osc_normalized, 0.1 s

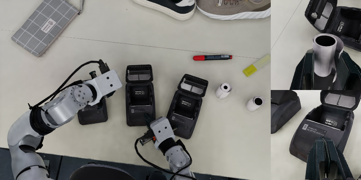R 275 -46 44, 74 61 -28, 64 -77 0, 0. L 332 67 119, 55 -39 -74, -78 -55 -29, 26. Camera 55 -44 915, 32 5 -95, 14 -99 0

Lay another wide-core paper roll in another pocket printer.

[0.000, 0.000, 0.000, 0.000, -0.001, -0.007, 1.00, -0.006, -0.068, -0.034, 0.096, 0.037, -0.038, 1.00]
